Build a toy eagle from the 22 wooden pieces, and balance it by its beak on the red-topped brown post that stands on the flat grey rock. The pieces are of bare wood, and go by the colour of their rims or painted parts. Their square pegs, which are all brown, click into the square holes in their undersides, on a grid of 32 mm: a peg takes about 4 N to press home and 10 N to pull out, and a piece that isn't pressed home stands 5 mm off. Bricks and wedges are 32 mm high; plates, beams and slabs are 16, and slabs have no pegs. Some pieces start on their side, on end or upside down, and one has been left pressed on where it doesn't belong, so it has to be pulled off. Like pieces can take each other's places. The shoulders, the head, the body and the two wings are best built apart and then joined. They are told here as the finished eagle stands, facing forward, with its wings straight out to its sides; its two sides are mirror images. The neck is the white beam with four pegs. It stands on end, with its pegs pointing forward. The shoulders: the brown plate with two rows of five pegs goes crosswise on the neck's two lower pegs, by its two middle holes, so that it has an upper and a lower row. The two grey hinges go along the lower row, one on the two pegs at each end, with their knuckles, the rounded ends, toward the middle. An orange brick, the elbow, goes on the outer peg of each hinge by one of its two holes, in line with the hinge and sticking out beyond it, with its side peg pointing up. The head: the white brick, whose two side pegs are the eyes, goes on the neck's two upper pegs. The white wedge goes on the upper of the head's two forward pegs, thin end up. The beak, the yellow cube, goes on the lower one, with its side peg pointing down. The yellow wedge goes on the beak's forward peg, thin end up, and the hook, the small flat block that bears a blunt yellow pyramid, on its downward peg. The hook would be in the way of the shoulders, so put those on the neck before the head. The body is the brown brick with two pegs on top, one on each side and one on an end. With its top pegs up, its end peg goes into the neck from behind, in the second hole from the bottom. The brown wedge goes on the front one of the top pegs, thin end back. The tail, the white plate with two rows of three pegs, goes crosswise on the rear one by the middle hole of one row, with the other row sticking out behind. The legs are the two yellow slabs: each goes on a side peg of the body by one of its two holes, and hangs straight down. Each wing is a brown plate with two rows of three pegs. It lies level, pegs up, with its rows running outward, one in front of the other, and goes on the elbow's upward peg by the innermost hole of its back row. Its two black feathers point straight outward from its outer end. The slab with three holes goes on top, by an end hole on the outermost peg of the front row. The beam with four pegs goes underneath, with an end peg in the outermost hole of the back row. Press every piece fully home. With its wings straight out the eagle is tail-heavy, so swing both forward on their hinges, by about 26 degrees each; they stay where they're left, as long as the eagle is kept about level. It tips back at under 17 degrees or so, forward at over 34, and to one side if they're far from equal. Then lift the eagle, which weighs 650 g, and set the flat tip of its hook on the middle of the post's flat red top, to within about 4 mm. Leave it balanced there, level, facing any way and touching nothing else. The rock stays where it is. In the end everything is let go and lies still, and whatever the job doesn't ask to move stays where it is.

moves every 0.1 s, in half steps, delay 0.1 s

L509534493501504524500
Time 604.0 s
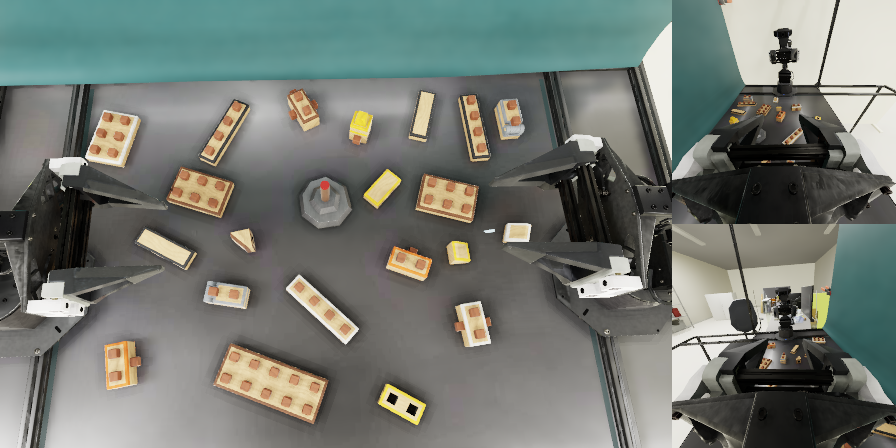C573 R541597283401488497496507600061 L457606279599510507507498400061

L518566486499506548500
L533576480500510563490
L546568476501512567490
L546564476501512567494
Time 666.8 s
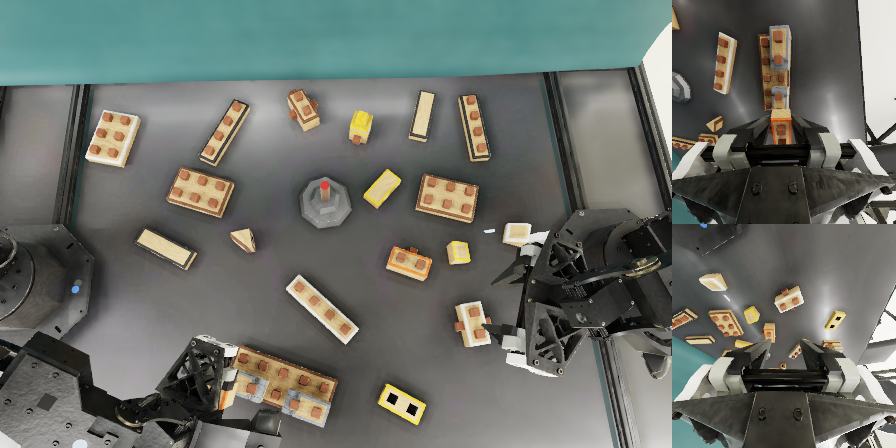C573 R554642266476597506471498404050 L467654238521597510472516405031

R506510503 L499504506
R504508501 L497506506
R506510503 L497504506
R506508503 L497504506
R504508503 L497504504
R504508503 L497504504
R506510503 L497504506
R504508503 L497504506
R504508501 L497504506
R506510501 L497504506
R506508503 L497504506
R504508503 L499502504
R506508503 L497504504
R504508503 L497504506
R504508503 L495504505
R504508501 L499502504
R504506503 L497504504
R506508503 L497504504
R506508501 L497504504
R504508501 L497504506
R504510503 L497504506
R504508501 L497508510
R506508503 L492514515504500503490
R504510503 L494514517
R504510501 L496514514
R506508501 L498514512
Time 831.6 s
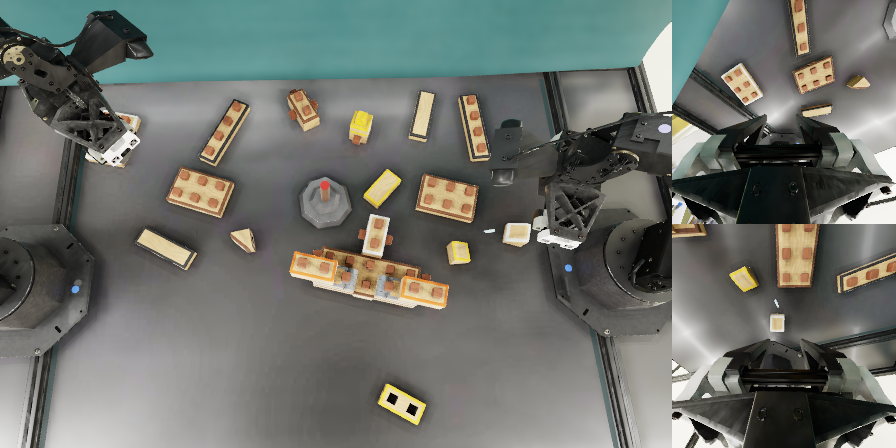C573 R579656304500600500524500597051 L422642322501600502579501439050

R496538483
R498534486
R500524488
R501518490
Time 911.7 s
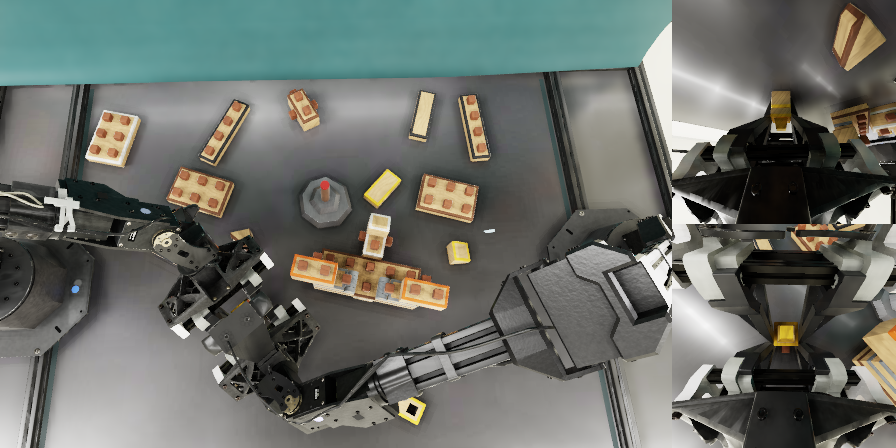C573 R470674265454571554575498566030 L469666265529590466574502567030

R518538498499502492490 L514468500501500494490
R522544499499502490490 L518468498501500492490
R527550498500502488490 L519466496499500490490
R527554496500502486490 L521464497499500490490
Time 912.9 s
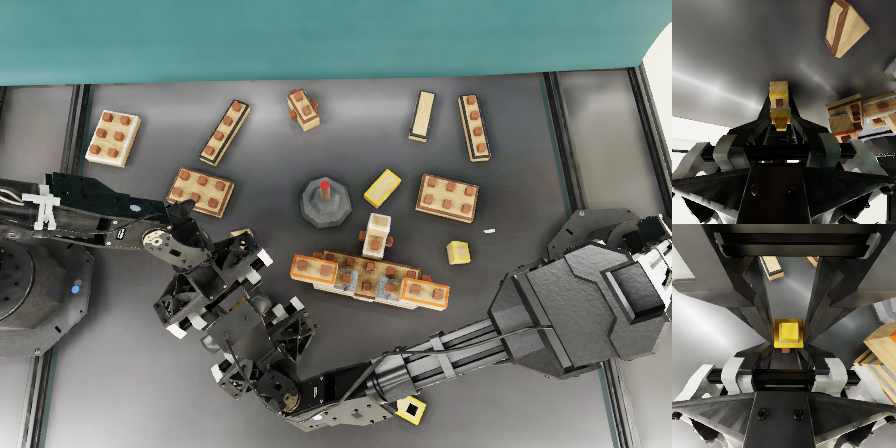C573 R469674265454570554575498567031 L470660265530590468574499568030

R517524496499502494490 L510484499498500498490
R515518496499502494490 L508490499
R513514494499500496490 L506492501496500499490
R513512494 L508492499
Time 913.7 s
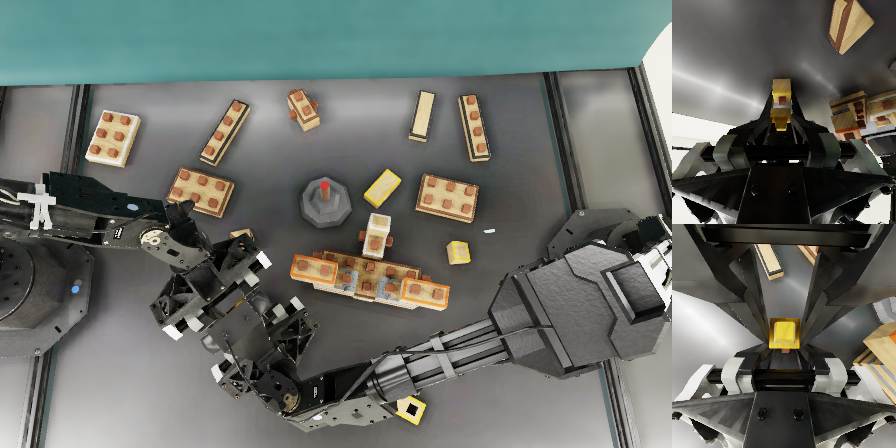C573 R469674265454571554575498567031 L469659264529589466575501566030

R503492492 L503500505498496502490
R503492490 L503500505
R503490490 L501500504
R505494495 L505498505
R503492492 L505498507
R503492494 L505498505
R503492490 L503498505
R503494490 L503500505
R503492492 L505498505
R503492494 L504498503
R503492494 L505498505
R505494493 L507498505
R505494495 L505498505
R503492494 L505498505
R503492492 L505498505
R503492492 L505498505
R503492492 L505498507
R503492492 L505498505
R503492492 L503498505
R503492492 L505498505
R503492494 L503500505
R501490492 L505498505
R503492492 L503500505
R503492492 L505498505
R503492494 L507498507
R503492494 L507496505
R503494494 L505498505
R503496494 L505498505
R502496498 L505496505
R502498498500502500490 L505498505
R502500500 L503500505
R500500500500502500521 L505498505
R498496498500500500521 L505498505
R500500500500502500517 L505498505
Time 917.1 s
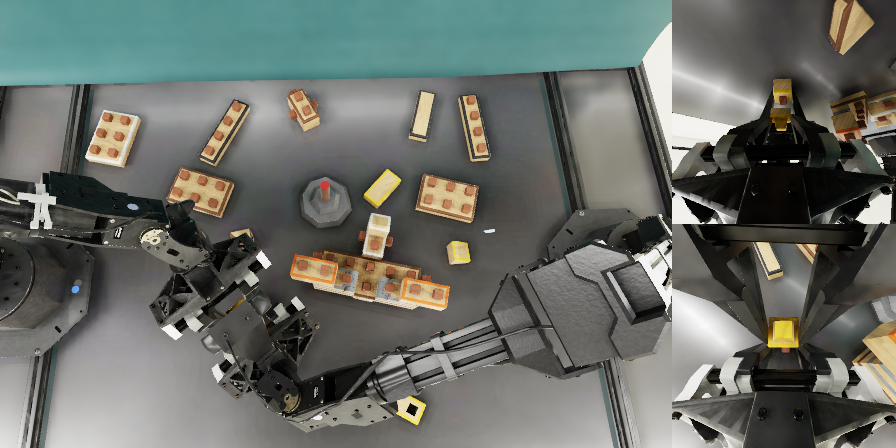C573 R470674265454571554575498566040 L469660264529589466575501566030

R498496500 L505498507
L505498505
L505498505
L507496505
R512470484 L505498505
R524440471 L506498503
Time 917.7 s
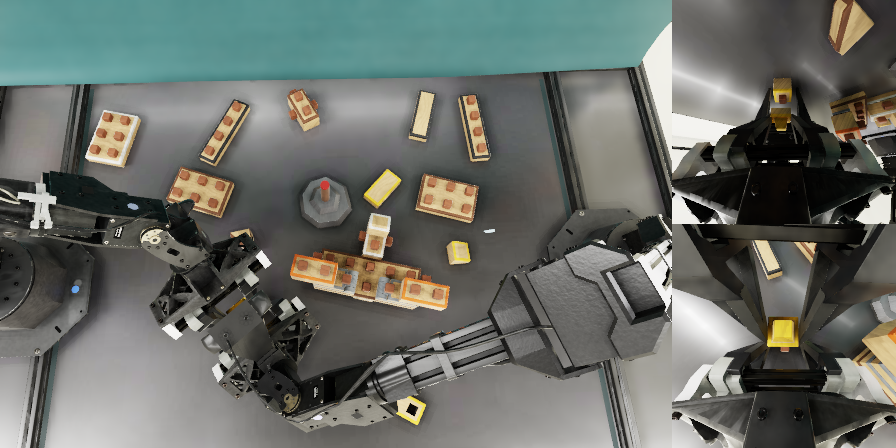C573 R470674265455571555575497566050 L469660264529589466575501566030

R529386468 L504498501
R524338475 L506496501
R519332496 L506496501
R510340514495500505500 L504496503
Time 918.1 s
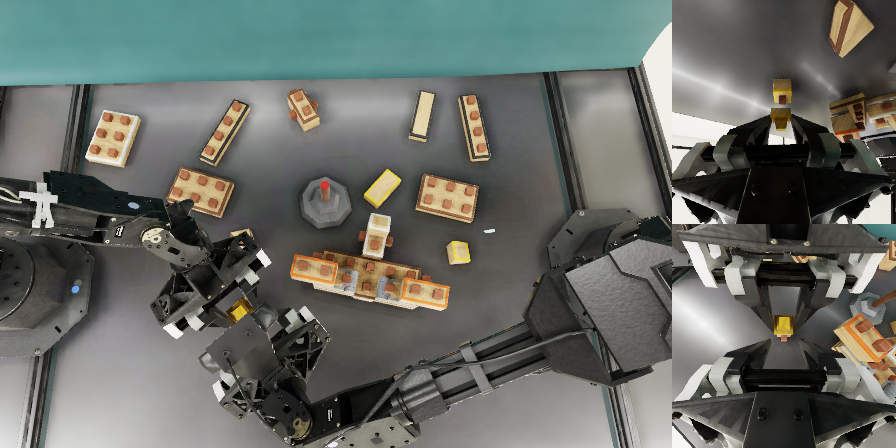C573 R475655261456571555575495566050 L469660265529589466574502567030

R500388512495500505500 L506494501
R494428513495500505500 L506496501
R487482506 L504496503
R486514500 L504496501
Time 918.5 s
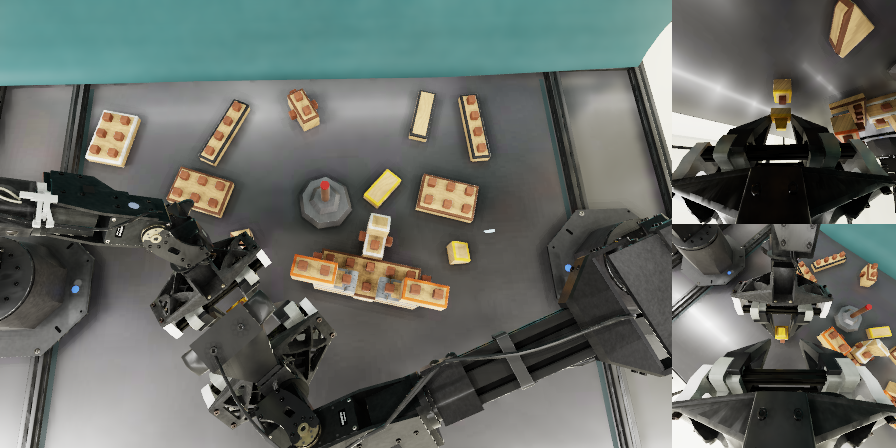C573 R475643261455571553574497567050 L469660265529589466574502567030

R486520498 L506496503
R488526498 L504496503
R492516499 L506496501
R494512499 L506496501
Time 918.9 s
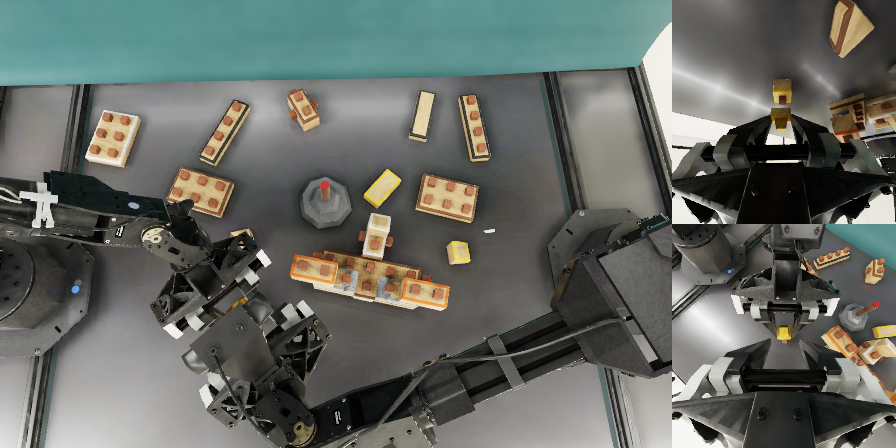C573 R474647260454572553574498567050 L469660265529589466574502567030

R494504499 L506496503
R496502501 L504496501
R498502502 L506496503
R496500501 L506496501
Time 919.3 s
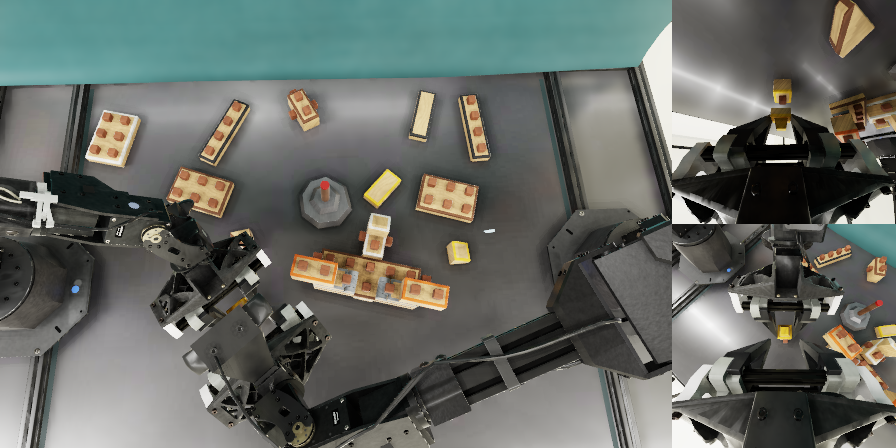C573 R474648260454571553574498567050 L469660265529589466574502567030

L506496503
R496498501 L506496501
R496498501 L506496501
R496498499 L506494501
L506496503
L504496501
R496500501 L506496503
L506498501
L504498501
L506496501
L506494503
L504496503
L504496501
L506494501
L506496503
L506494501
L506496501
L506494501
L506494503
L504496503
L504496501
L500472512500496498490
L499446524500494498490
L489422567499480496490
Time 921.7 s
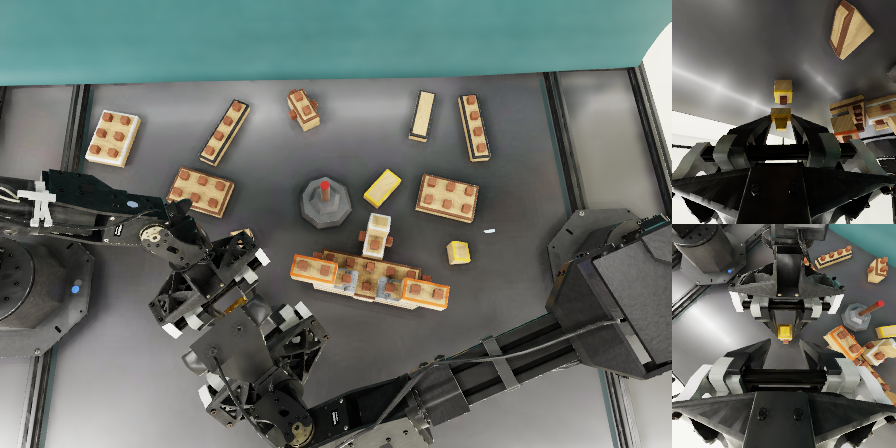C573 R473648260454571553574499567050 L468659265528590466573503568030

L480412602501468494490
L463422626501458494490
L450434628501456496490
R504508513493504489500 L435448624501454496490
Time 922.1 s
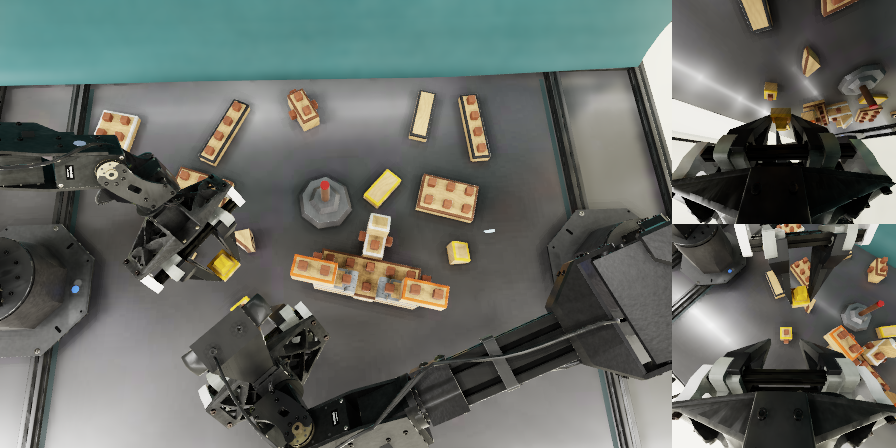C573 R473648260454571553574499567050 L463646282535589472558503581030

R509516521485506478500 L418462616500452500490
R513522536467506463500 L405468604500450500490
R516526547454508453500 L396472595500450500490
R507518537447504458500 L392474580500450500490
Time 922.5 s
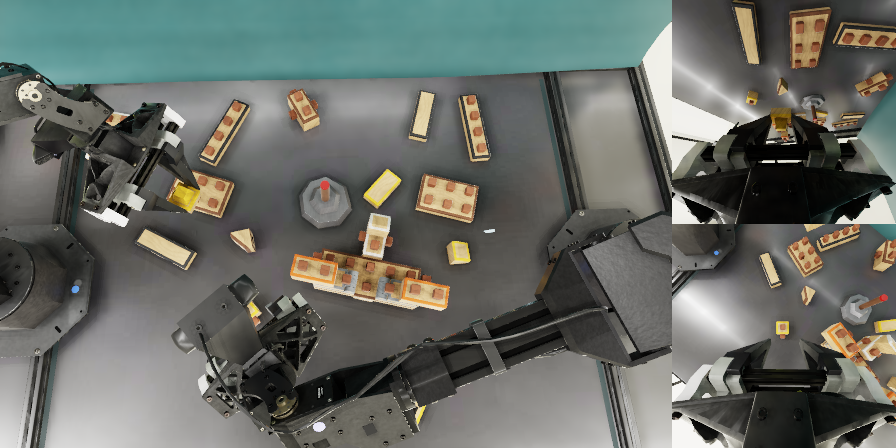C573 R475650262466583544574495567050 L449639303543589484531502595030

R503518521448498465500 L390478568500450500490
R492528499465496479500 L386482553500448502490
R486540484481498489500 L385484543500446502490
R489542476492498497500 L394492526498450502490
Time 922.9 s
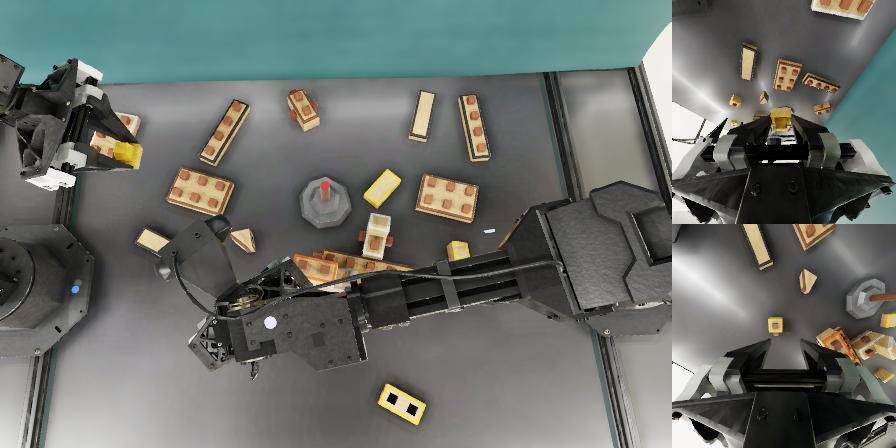C573 R474654267483596522574498567050 L429634315546589499500501600030

R493536479 L403494517498454502490
R495526481 L426510508498466502490
R498526482 L447522505498476502490
R500522486 L469534502498488502490
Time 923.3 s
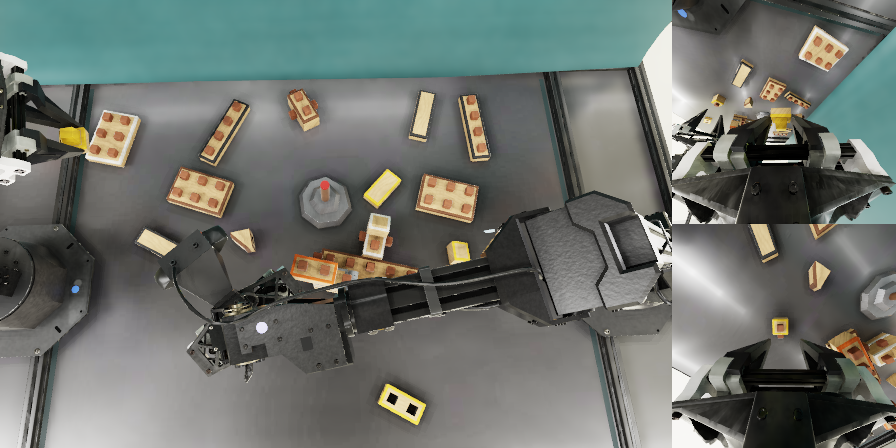C573 R472660265484597520574498568050 L413633318544589511473501596030

R504516486 L483540506
R503510492 L489536505
R505506493 L493534505
R503504494 L495526505
